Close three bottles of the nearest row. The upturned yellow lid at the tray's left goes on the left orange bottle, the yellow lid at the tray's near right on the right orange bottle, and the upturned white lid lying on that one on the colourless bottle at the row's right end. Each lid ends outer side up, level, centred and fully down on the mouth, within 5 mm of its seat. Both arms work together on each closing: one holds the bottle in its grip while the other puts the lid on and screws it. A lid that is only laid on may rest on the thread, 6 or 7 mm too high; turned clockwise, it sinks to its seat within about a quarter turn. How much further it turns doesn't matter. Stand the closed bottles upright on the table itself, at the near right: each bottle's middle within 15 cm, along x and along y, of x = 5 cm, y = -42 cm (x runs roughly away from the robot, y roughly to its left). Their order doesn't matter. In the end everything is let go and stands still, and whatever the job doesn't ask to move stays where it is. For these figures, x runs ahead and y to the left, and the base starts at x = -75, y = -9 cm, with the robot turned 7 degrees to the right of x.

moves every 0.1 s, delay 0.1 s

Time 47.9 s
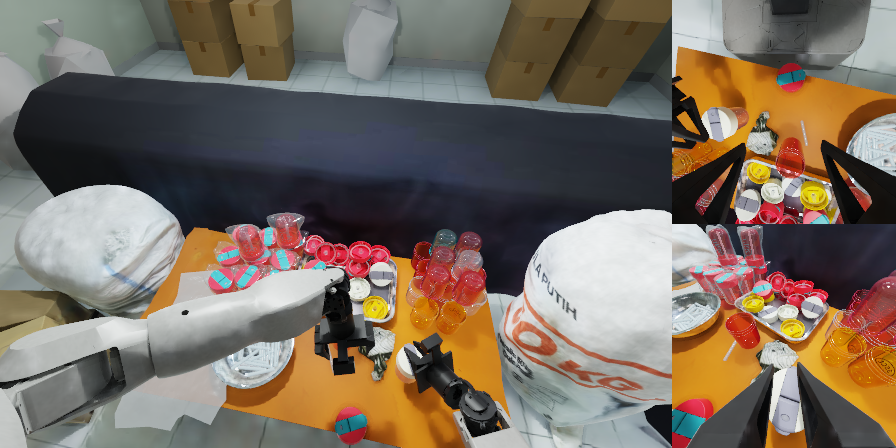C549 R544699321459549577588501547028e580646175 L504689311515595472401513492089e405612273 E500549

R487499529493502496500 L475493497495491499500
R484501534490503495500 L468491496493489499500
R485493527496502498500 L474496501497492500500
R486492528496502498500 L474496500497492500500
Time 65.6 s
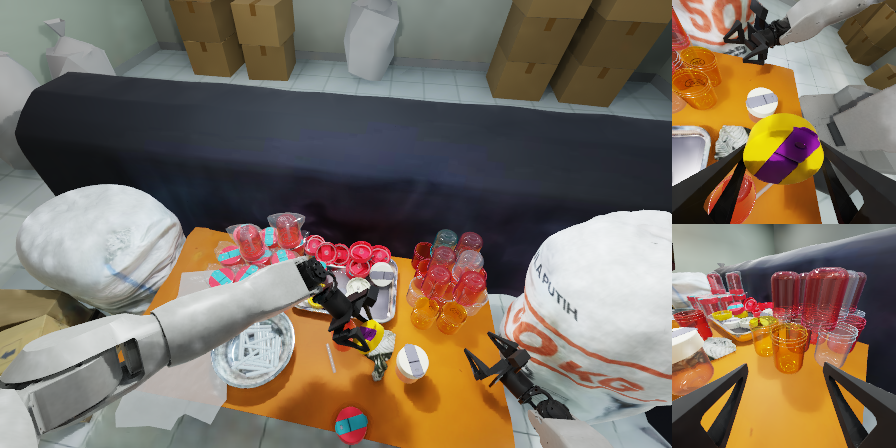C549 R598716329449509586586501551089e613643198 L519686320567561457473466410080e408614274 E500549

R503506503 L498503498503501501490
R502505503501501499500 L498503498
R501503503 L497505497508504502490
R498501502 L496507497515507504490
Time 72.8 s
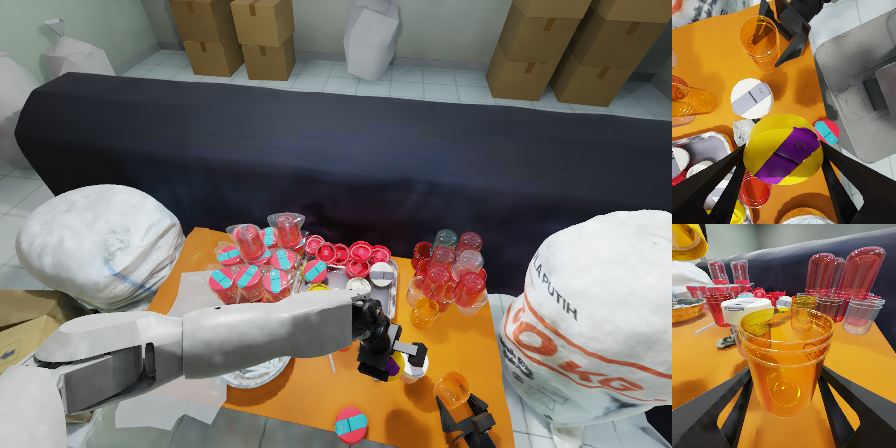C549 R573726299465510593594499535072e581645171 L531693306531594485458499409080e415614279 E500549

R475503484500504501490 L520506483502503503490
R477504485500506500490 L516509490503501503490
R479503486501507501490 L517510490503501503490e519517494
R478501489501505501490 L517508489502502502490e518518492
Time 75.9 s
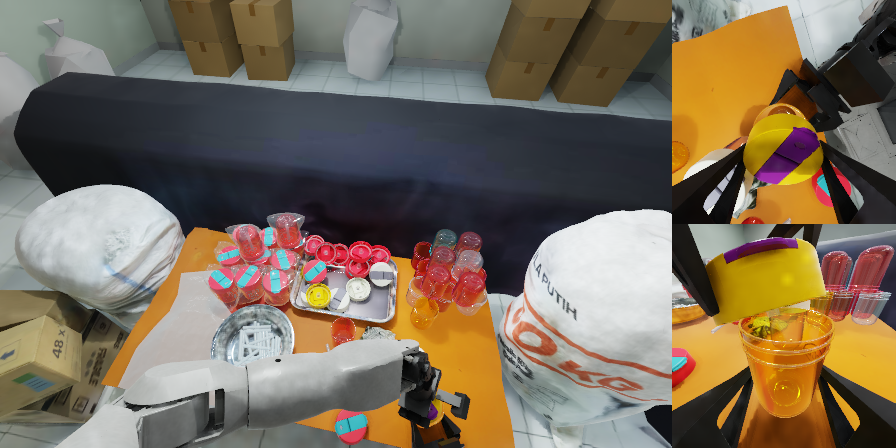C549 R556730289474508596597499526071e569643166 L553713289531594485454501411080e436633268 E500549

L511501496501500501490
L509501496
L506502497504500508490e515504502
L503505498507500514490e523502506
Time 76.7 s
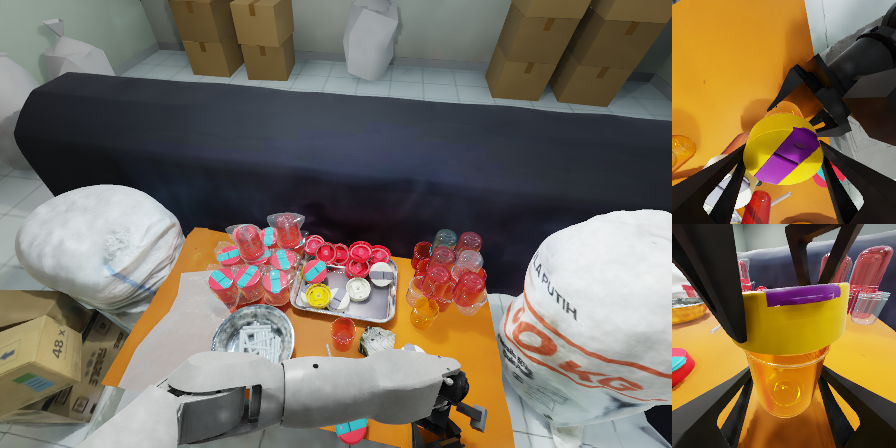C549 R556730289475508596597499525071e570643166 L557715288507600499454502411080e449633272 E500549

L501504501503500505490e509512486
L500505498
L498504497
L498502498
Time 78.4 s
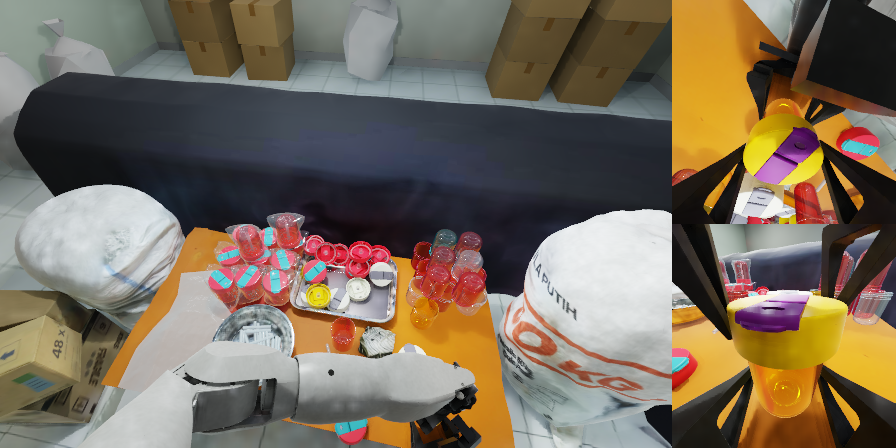C549 R555730289474508596597500526071e570643166 L556717288499600501413500451080e453631276 E500549

L504498502501539500490e502495507
L505498503501539499490e501500501
L504503500500539499490
L502504499499539500490
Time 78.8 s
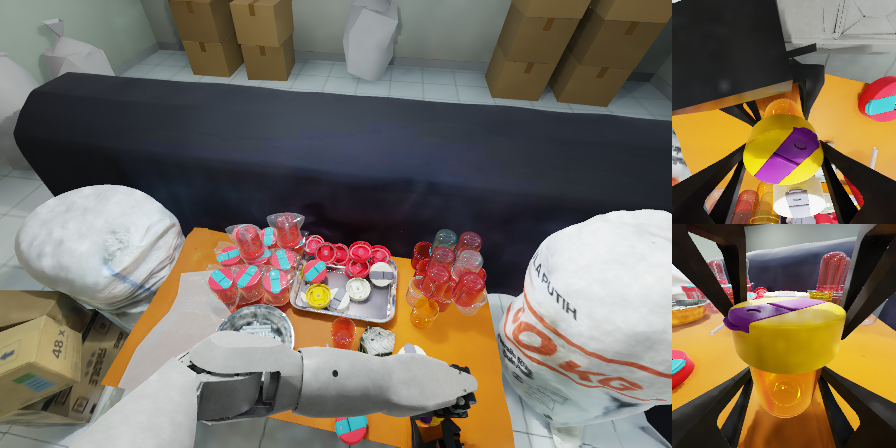C549 R556730290475508596597500525071e570644166 L556718288499600502400499506080e454628279 E500549

L502503501500540500490e504496505
L503502502501540500490e502501500
L503504497500522500490
L502503497499506499490
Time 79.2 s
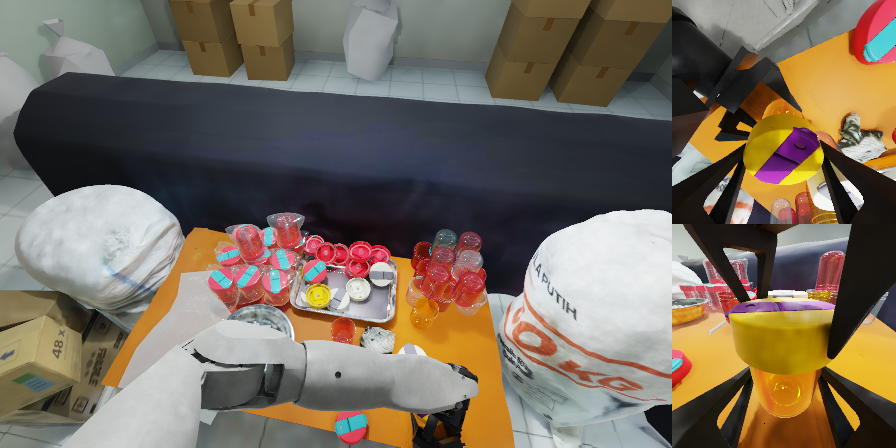C549 R557730290475508597597500525071e570644166 L557718289499600502417498556080e455626282 E500549

L501504499
L501504500
L500500500
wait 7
R500501500500500501519 L501501500500500501514
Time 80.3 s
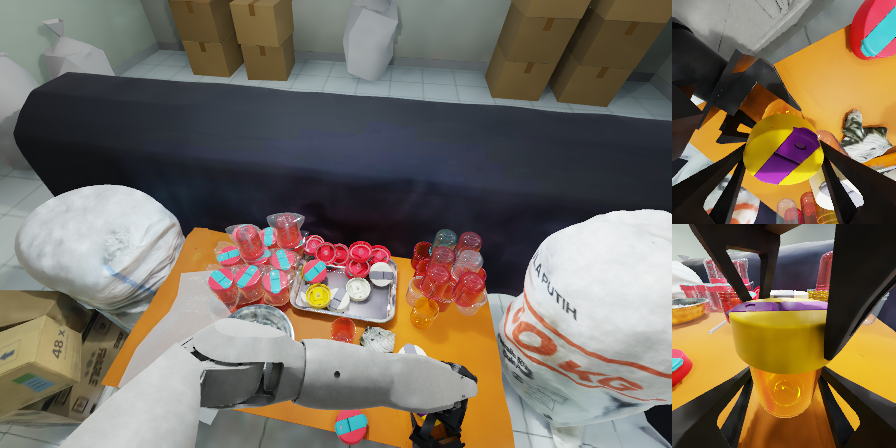C549 R557730290475508597597500525071e570644166 L556718289500600502418499558080e455625282 E500549

R500501499500500501519 L501501500500500501511
R499501499500500500518 L501501500501500500510
R503501500
R503501501
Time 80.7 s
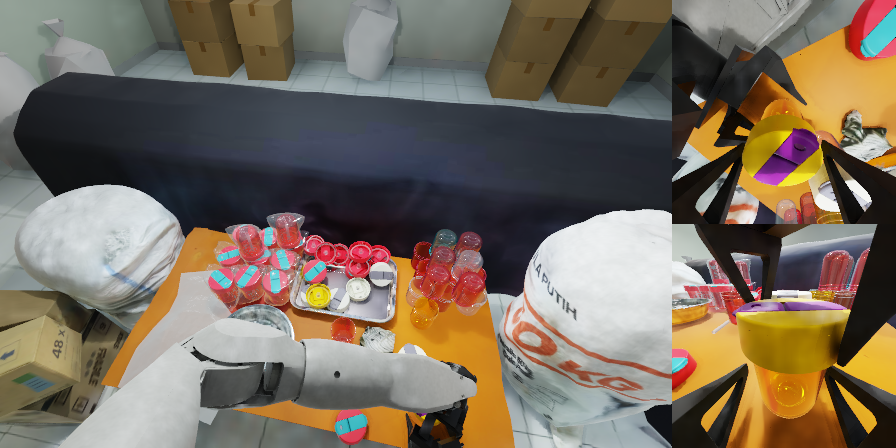C549 R555730290474508596597500526089e570643166 L556718289500600502418499557089e455625283 E500549

R502501500
hold
R504501488499500500500 L500485499
R506499478497500499500 L500470499
R508501468496500499500 L501462499e487507492
R507502474497500499500 L499473507e489514485
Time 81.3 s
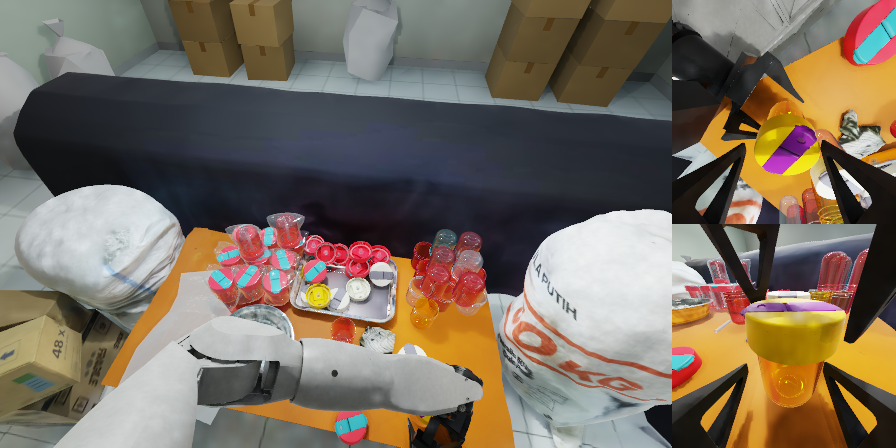C549 R556730286474510596597500526089e570642162 L557711287499600502419498558089e453625283 E500549

R507486478497496499500 L479482503495493499500
R507470477495493498500 L457487495490488500500
R506459485497491498500 L451485506492486500500e452503486
R505464488496490498500 L455488518496486500500e457502485
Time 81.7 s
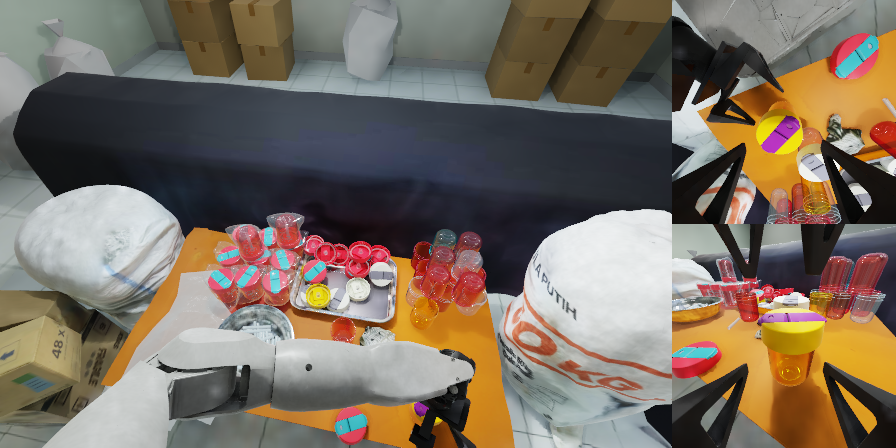C549 R558722278469515594595500531089e575635152 L549701288501600495413504550089e443627279 E500549

R501466494496490498500 L460494509494487500500
R501475498498494499500 L474501495494493500500
R498475505498494499460 L475498501495493500500
R494473508496493498460e524491495 L471492507495490499500
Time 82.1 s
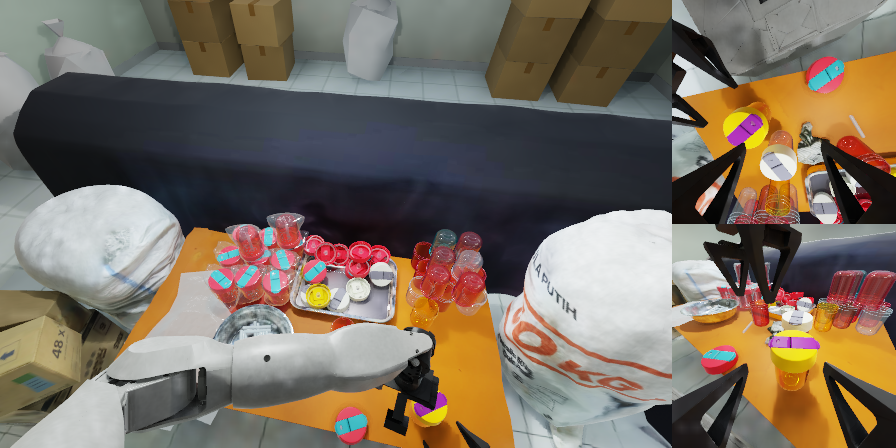C549 R559710275460521589591500541082e585628144 L536698292503599488407507536089e429626275 E500549

R491463512496491498460e528490495 L463489510494488499500
R497478506498494498474 L471497509497492500500
R491488513497497498490 L472498506496492500500
R484493522494498497500 L472493505495490499500
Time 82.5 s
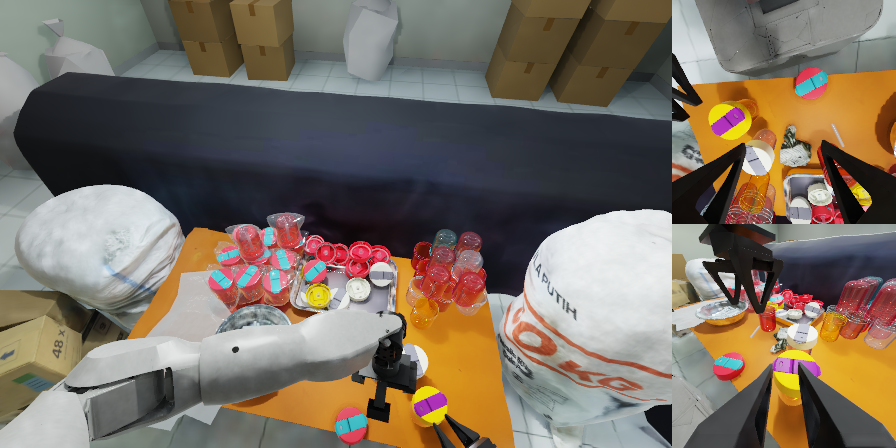C549 R557701280453527584587500549029e592626144 L525694295506598482403510523089e419623273 E500549

R477488529494497497500 L465490506494488499500
R486486526 L471496508497492501500
R488493525499500499500 L472497506496492500500
R484499527496501498500 L473493505495491499500
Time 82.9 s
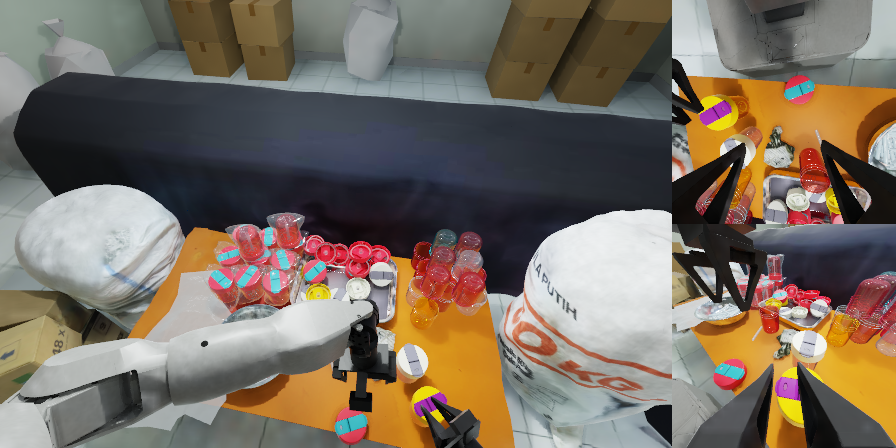C549 R550697288452534581586501551028e591630148 L515691297509597477401512510089e410620270 E500549

R479501532495501497500 L466491507494488499500
R483496526e495515519 L471496508496492501500
R487495527498501498500e496515520 L471496507496492500500
R484499528496500497500 L471493505495490499500
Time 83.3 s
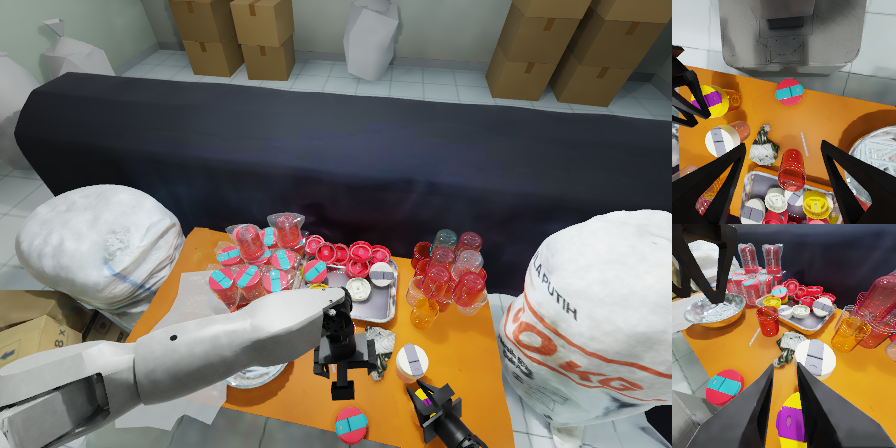C549 R543698298454540579587501550028e587636156 L505688299514595472401513496089e402616267 E500549

R481499533495501497500 L464491506494488499500
R485495526 L471496507497492501500
R484496526498501499500 L473496507497492501500
R482501526496500497500 L472493506495490499500
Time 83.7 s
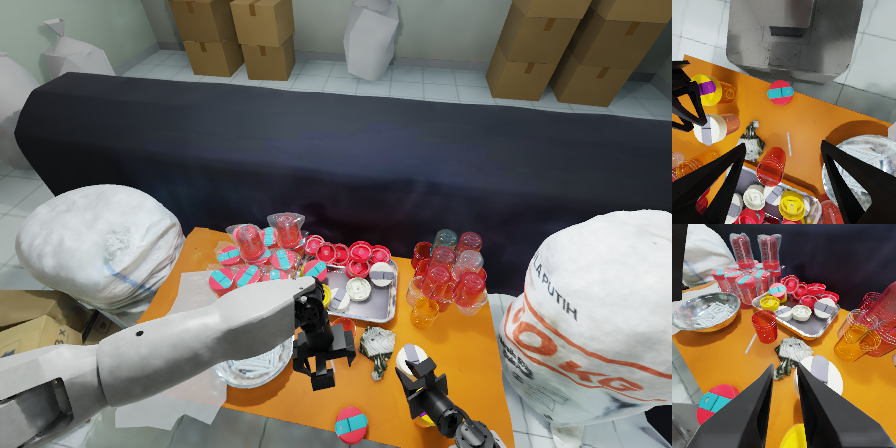C549 R538697308456546577587501549028e584641164 L494685301519593468402514483089e394611263 E500549

R479501532495500497500 L465491507493488499500
R485494528 L470495508496492501500
R486494527498501499500 L476498505497492501500e488496488
R483500527495501497500 L481496504495490499500e489497488
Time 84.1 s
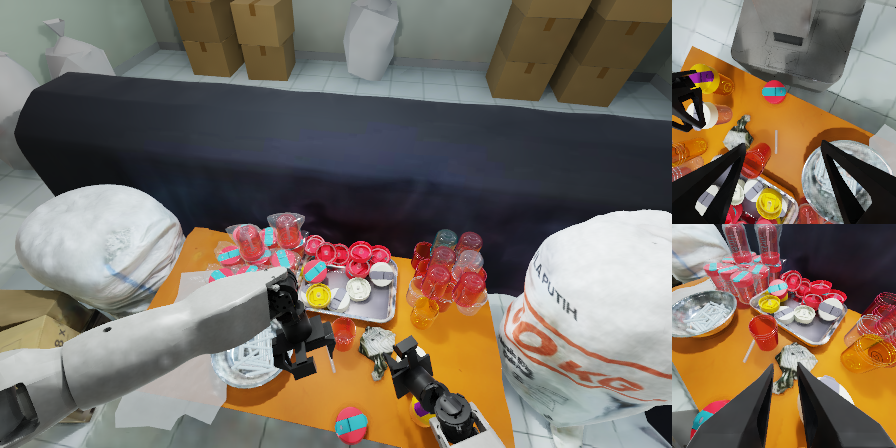C549 R531697317458552574587500549028e580646174 L484682304524590464406513470089e387607259 E500549

R479501532494501497500 L479496502493488498500
R482495526 L480500501496492500500
R485494528499500499500 L485501502496492501500
R483500528496500497500 L490500502495490500500
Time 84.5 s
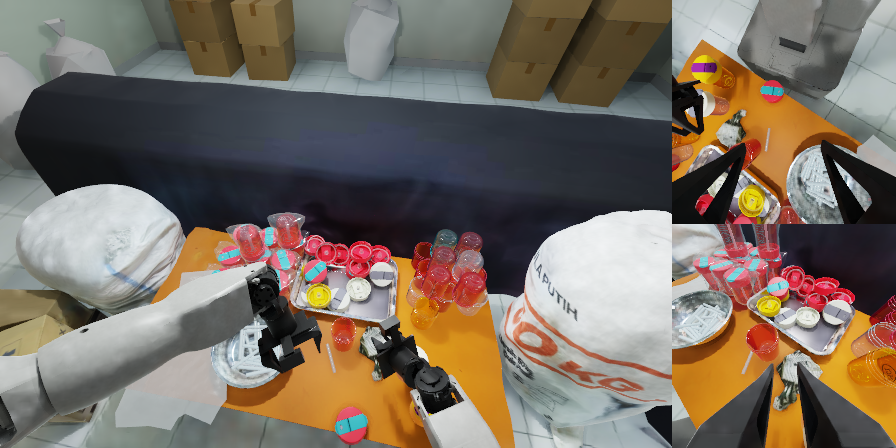C549 R525697327460558571587501548028e574650185 L478680304530587461410512458089e384605255 E500549

R480502532494501496500 L491499502494489499500
R484494526 L491501502496493500500
R482492527498500500500 L490502502496492500500
R482500527496500498500 L493501502495489499500
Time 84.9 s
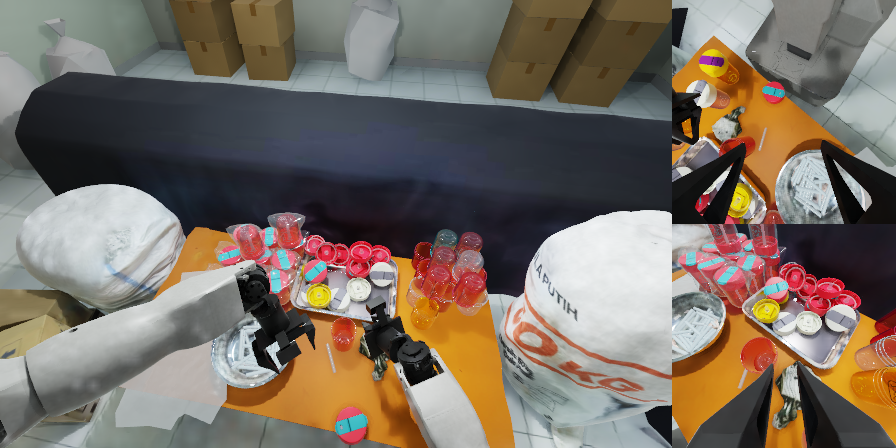C549 R519697337463563568588500548028e569652196 L476680305536584459416510446089e382604254 E500549

R479503531494501497500 L492501501494488499500
R484495526 L490502500496493500500
R481492526498500499500e490501531 L492502501496492500500
R481497528496500497500e490500537 L494501502495490499500
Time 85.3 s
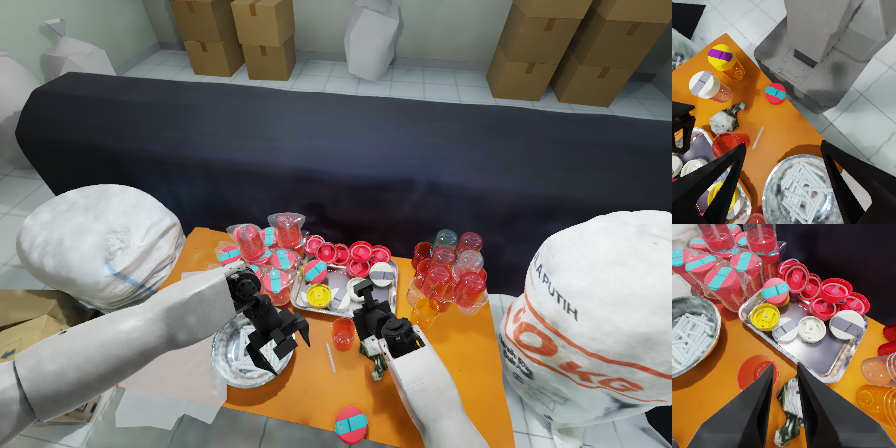C549 R513698346466569564588500547028e563653208 L474679305542581458424507436089e380604252 E500549

R479502531494500497500 L493501502494488499500
R486495527 L492502501496492500500
R484499526498503499500 L492502501496492500500
R483509526495505497500 L493501501495490500500
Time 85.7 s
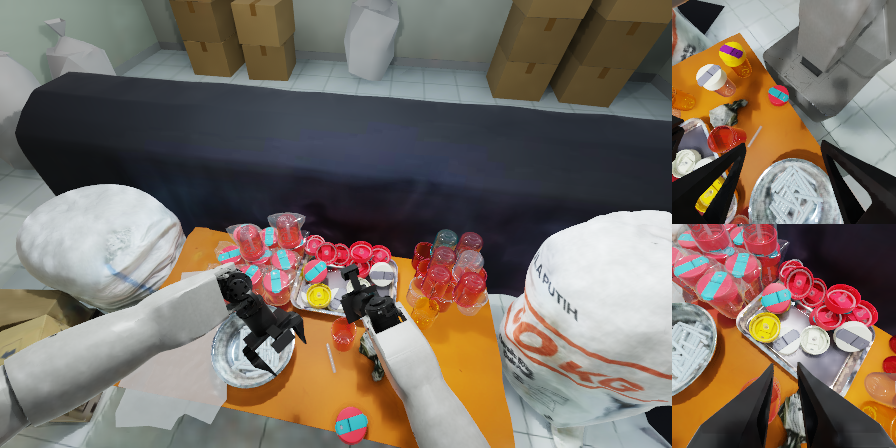C549 R507698356469573561589499546028e558652221 L473679305549577459433503426089e379603250 E500549

R476517526492505498500e474491539 L492501502493488499500
R480505519496503500500e488494528 L492502501496492500500
R486507520497505499500 L493503501496492500500
R491520519495509497500 L493501501495490500500
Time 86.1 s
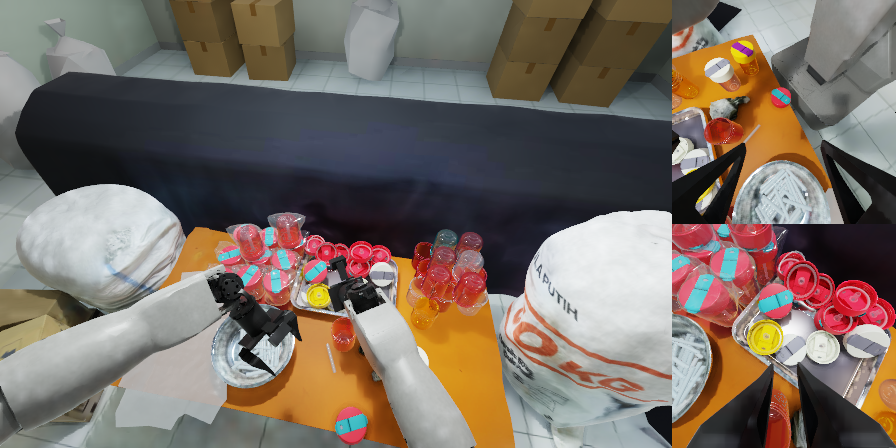C549 R500703364475578557592500540028e551650231 L471679306555574460443498418089e378603247 E500549

R490520509495506499500e485493518 L495501501496493499500e497502493
R482514507496504501500e489493518 L493502501497494500500
R489508509498503500500 L495502500497495500500
R500514513497506498500 L495502499496494500500
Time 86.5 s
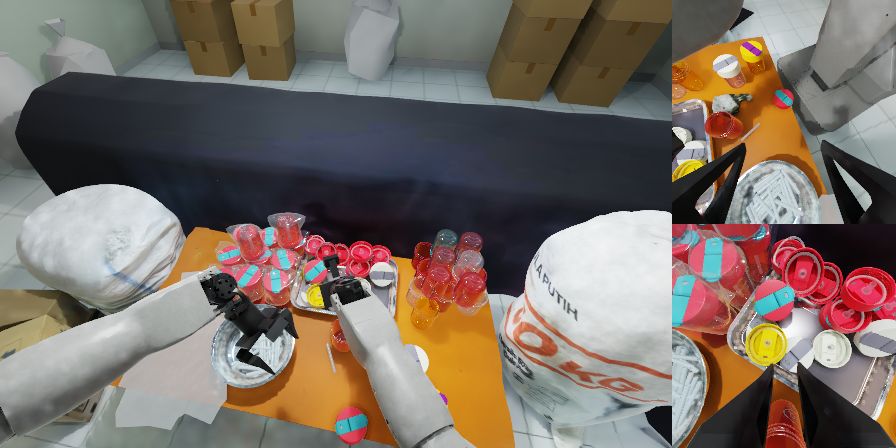C549 R496711367481583553595502532028e544647238 L470679307559571462451495413089e377603245 E500549

R495512512498506499500 L495502500497494500500
R490511509498505500500e496493520 L494501501497494500500
R485508506498503500500e502495518 L495501501497495500500
R494507507498502499500 L496501501498496500500
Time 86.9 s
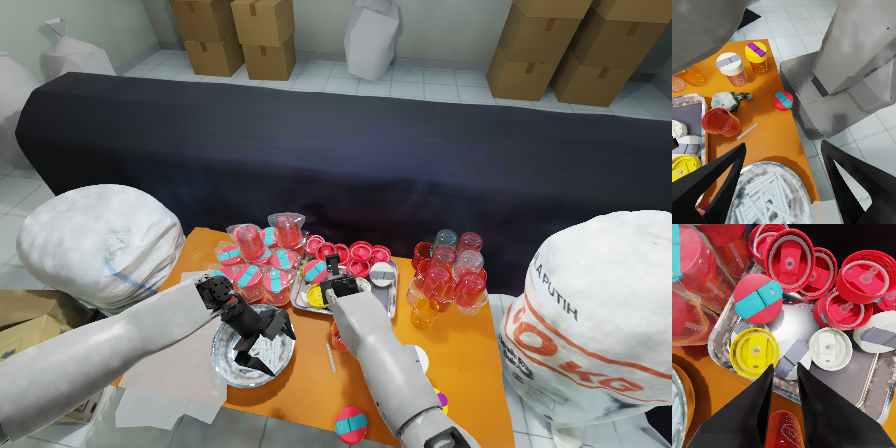C549 R494716370486585551597501524028e540644244 L469679306562569463457491410089e376602244 E500549

R507507510499504498500 L496501501499496500500
R502506507499503500500 L496501501499497500500
R496506504499502500500e505497512 L496501501499497500500
R492506503499502500500e506497514 L497501501498497500500
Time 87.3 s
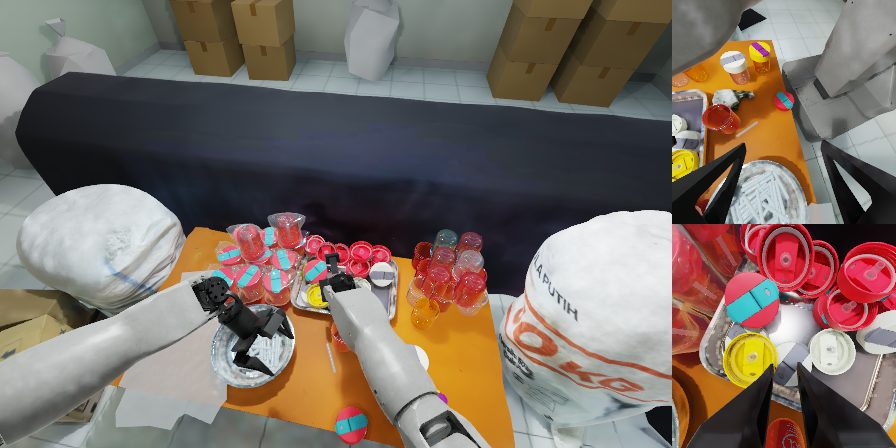C549 R496719373490586550598500520028e540642249 L468679307564568465461489408089e375602243 E500549

R497503506 L497501501498497500500
R506501507 L496501500
R505502504 L497501500
R503502501 L498500501
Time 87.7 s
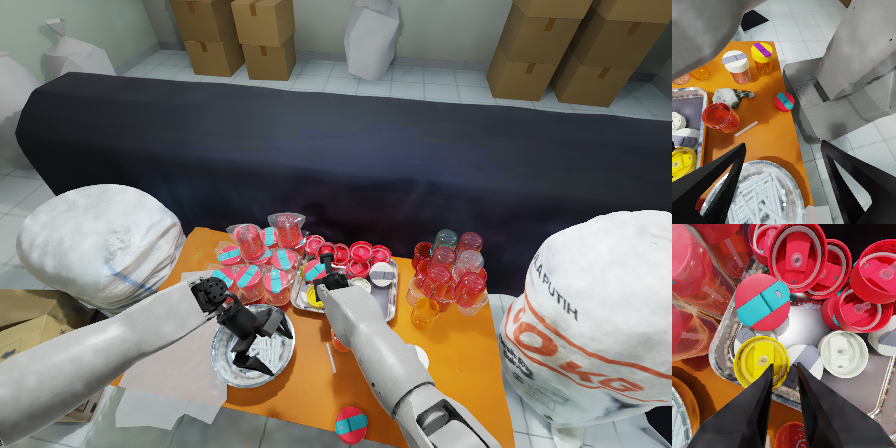C549 R492719373490586549598501519028e541641252 L468679307565567465464487408089e375602243 E500549

R502502501 L498500501
R502501501
hold
hold
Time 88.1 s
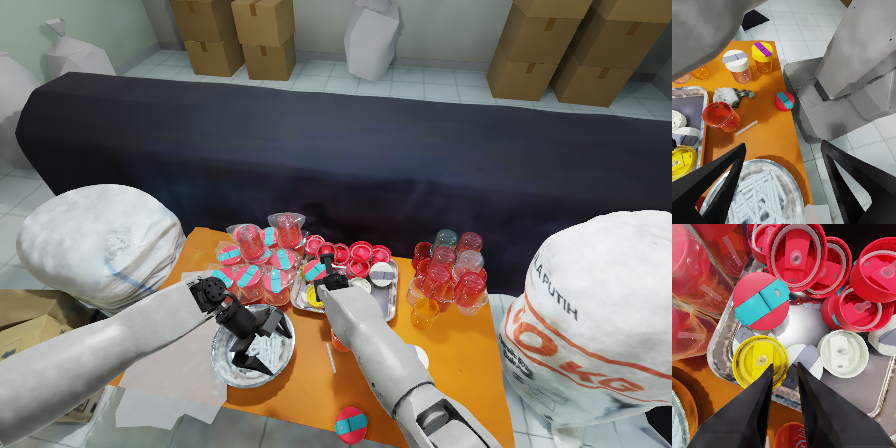C549 R493720373490587549598501519028e541641252 L468679307565567465464487408089e375602243 E500549

hold
hold
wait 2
R501510500500501500500
R502519501
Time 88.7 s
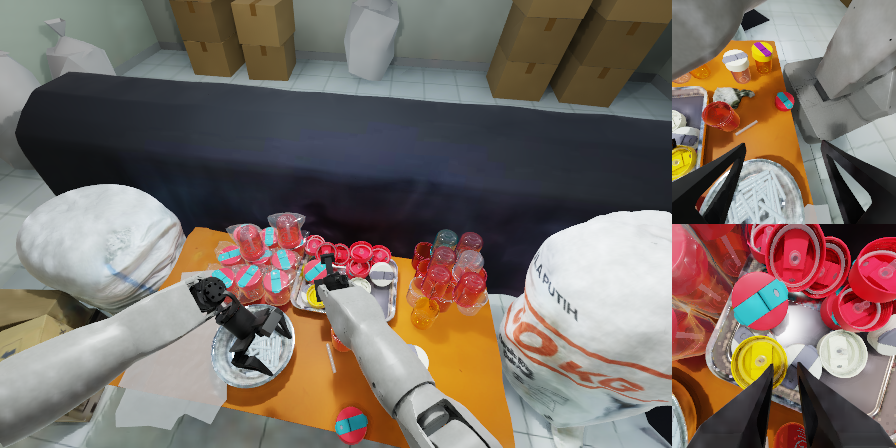C549 R493720374490586549598500519028e541641252 L467679307565567465464487408089e375602242 E500549

R501521499
R498516499
R497513499e507497512
R496511500e508497513
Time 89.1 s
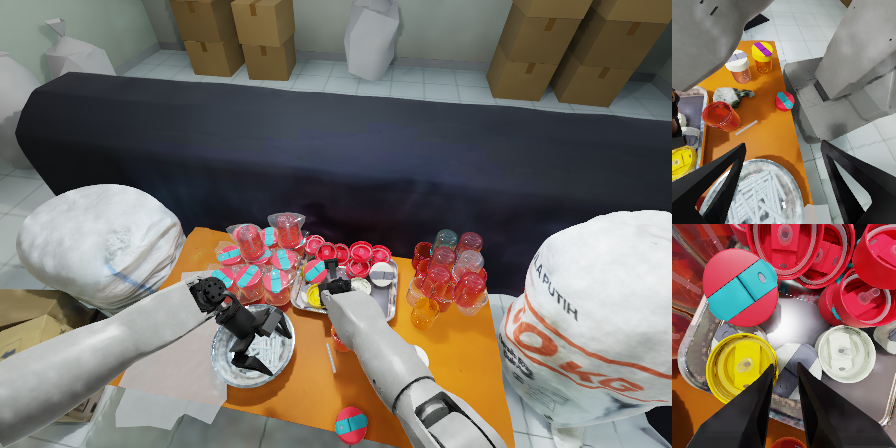C549 R495728374491587549598500517028e541640255 L467679307565567465464487408089e375602242 E500549

R499507501
R506504503
R503502501499501499472
R500501499499500499472
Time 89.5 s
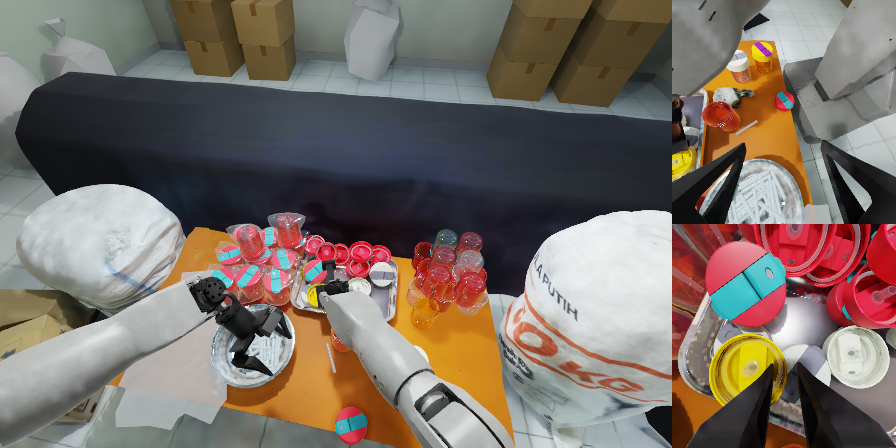C549 R494729374491586549598500518021e543639257 L467679307565567465464487408089e375602242 E500549

R499501499500500500487
R498502498
R498501499
hold
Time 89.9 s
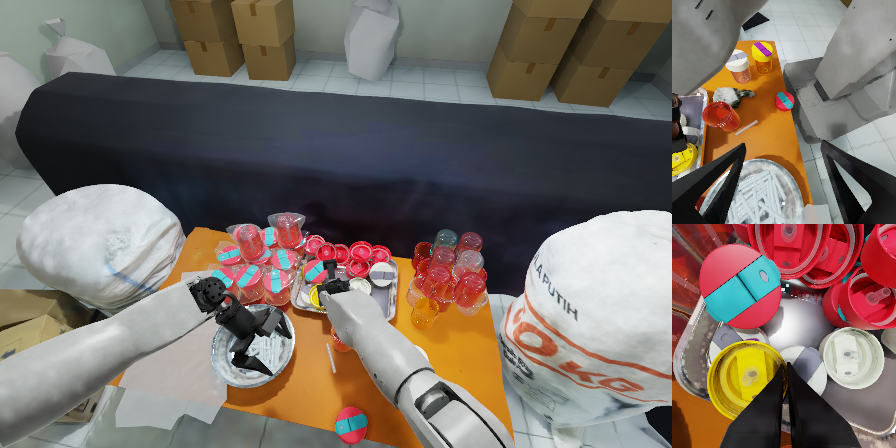C549 R495729374492586550598499518004e543639257 L467679307565567465464487408089e375602242 E500549

R499498499
R499496498
R499494494
R500494488
R501491482e518513484
R502488479e522515481
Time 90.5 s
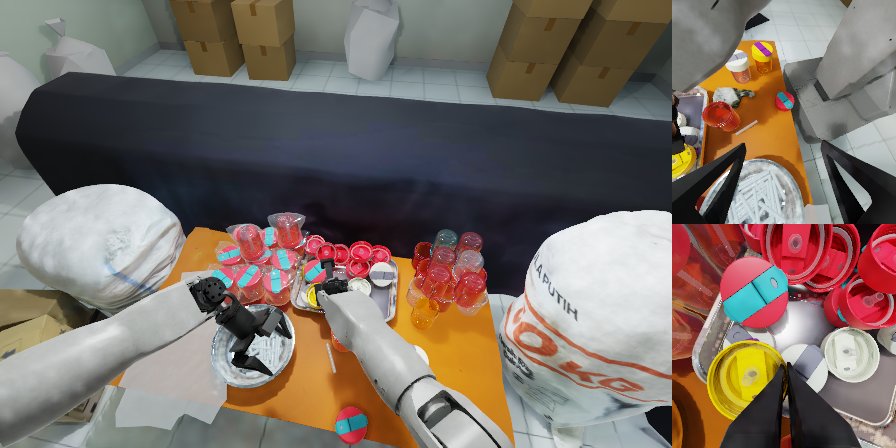C549 R493725372491586550598500518004e544641254 L467679307565567465464487408089e375602242 E500549

R508479483500499501496
R512471487501501502496
R511470488502500503496
R512473485503499508496e536513479
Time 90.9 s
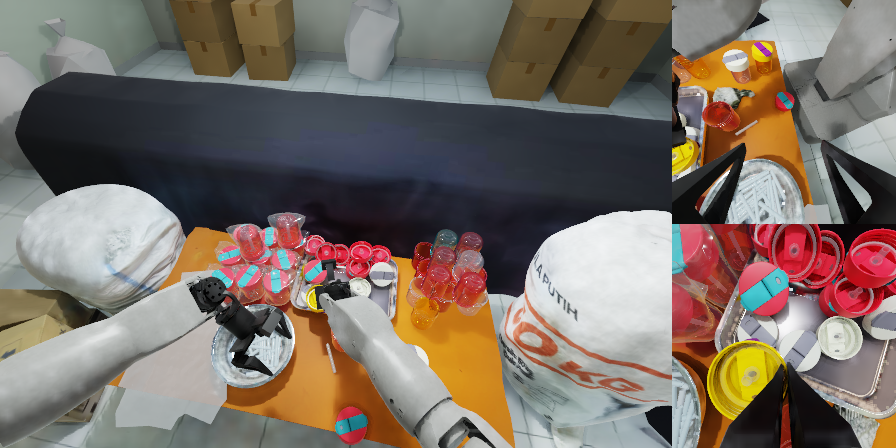C549 R494715366489586550598502518004e553646246 L467679307565567465464487408089e375602242 E500549

R516475482504498513496e548513476
R521485487504499509496
R525494489504500510496
R519496486504498514496
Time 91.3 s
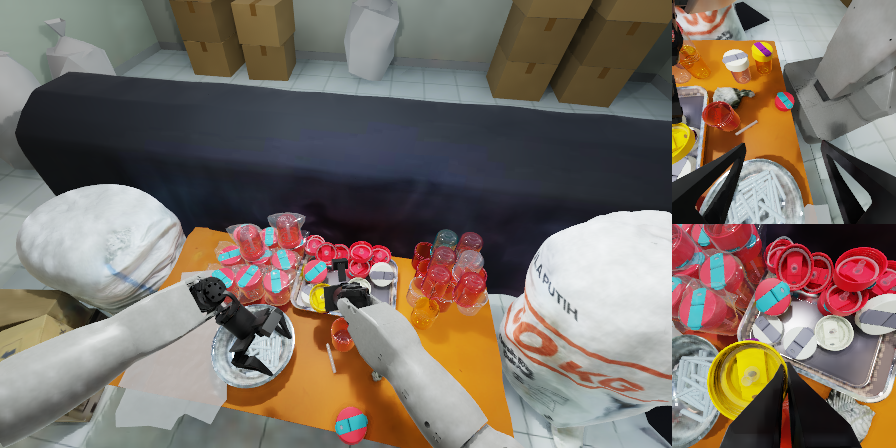C549 R499706360476581554597515521004e566650237 L467679307565567465464487408089e375602243 E500549

R515489483506497518496e544505476 L510503505499498493500
R521494482506498517496e545503475 L521504511497496485500
R526497483506498516496 L527507513495495482500
R522496481506498516496 L531508511495496481500
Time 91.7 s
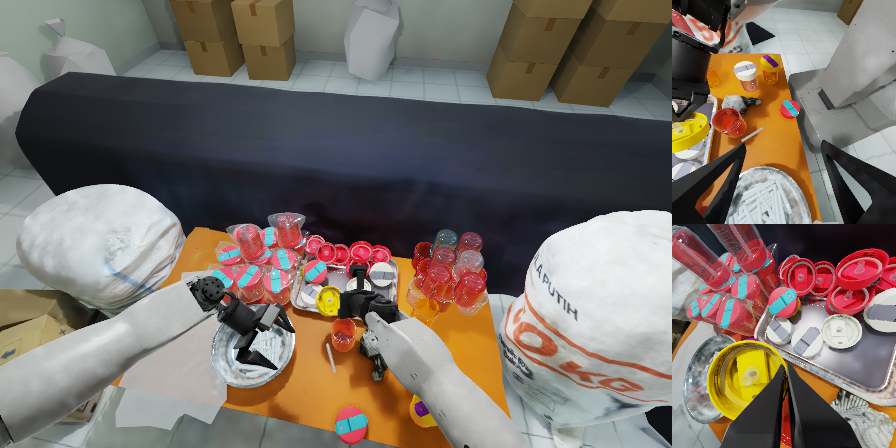C549 R503701355454567558589537527004e580651229 L471679311575558467467490406089e378605243 E500549

R519494481506498517496 L529508510495496481500
R518494480505498517496 L528508511495496482500
R518495479505498517496 L528507512495496482500
R518495479506498517496 L529506513495496482500
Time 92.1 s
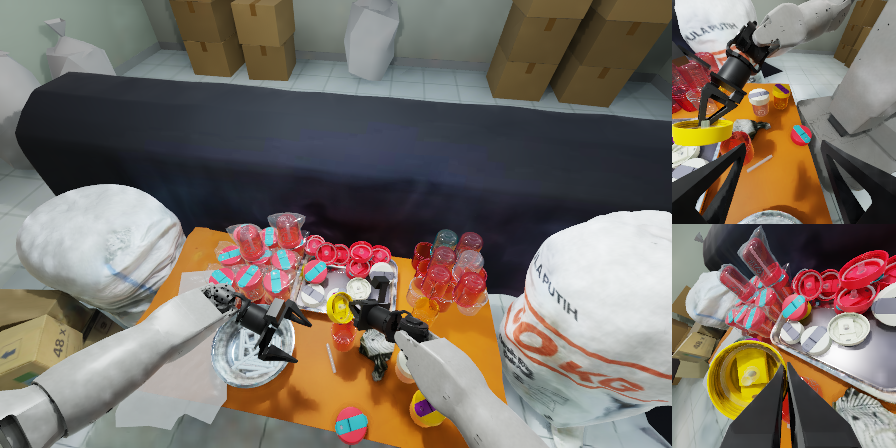C549 R509697348437548561576556533004e591651219 L481681315589534469470491405089e387615246 E500549

R517496477506498517496 L529507512495496481500
R518496476505498517496 L529507512496496481500
R517496476505497517496 L530508512496495482500
R517496477505498517496 L531507511495496482500
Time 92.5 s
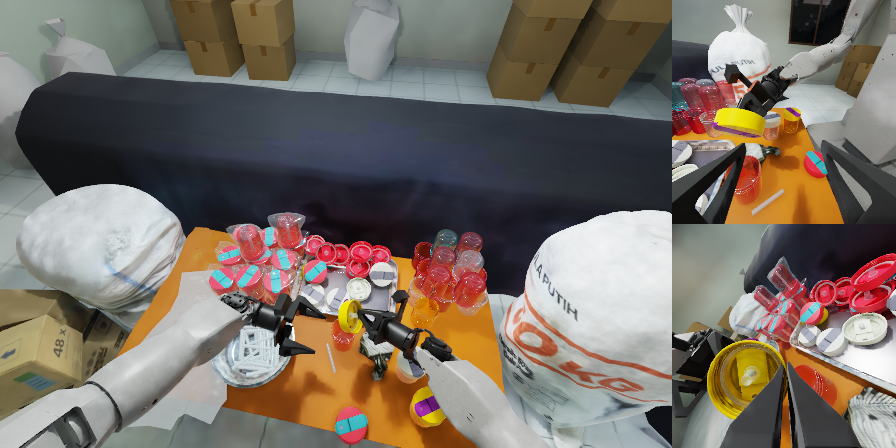C549 R514692340425524562557570542004e597650210 L491682321596508474474493404089e400625248 E500549

R517498479505498515496e503500481 L533505509495497484500
R514499481504499513496 L533503506497497487500
R510500485502499511497 L529501503498498490500
R507498488502499509496 L523500500499499495500
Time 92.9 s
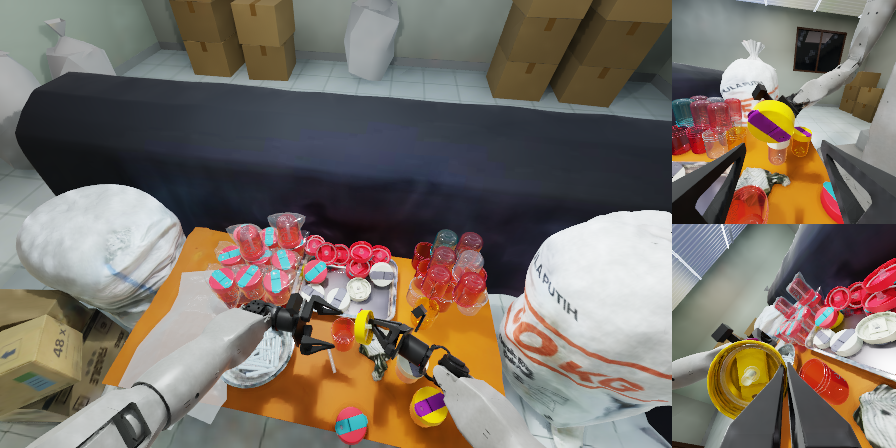C549 R521690332420504560541577549004e599649204 L502683325597486479478493403089e413634250 E500549

R505498491502499507497 L517500498
R504499493502500506496 L512499498
R505499495502500505496 L510499497
R504499496501500504496 L510500497
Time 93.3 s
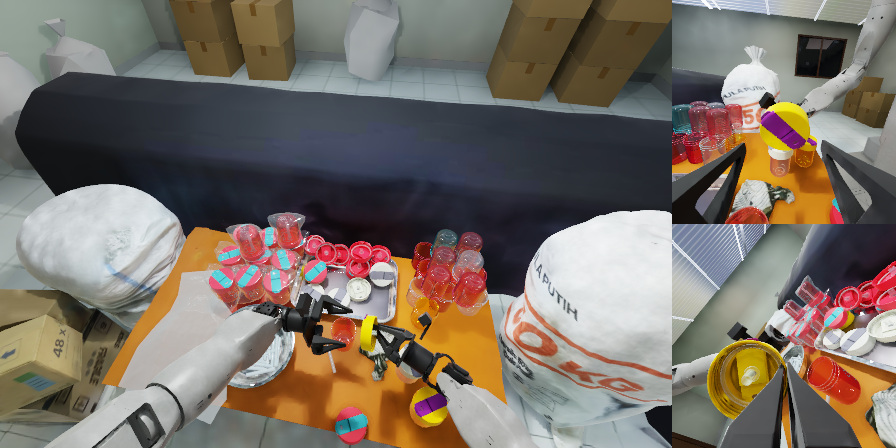C549 R522689329419494559532579552004e599649202 L507682325597484480479493402089e417635251 E500549

R502500495501500503496 L510501496
R503499495501500504496 L511501496
R503499496501500504496 L511500496
R502500497 L509500496
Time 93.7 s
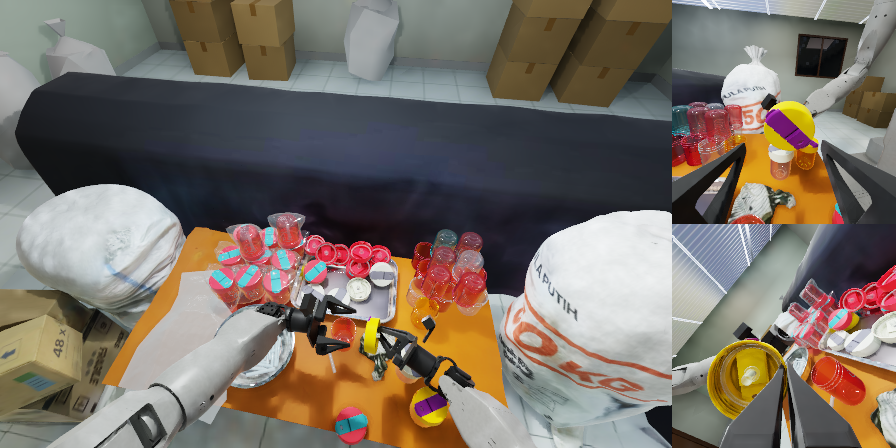C549 R523688327419489558528580553004e599649202 L510682325597484481479493402089e417636251 E500549

L506500497
L504501497
L503502498
L502502498
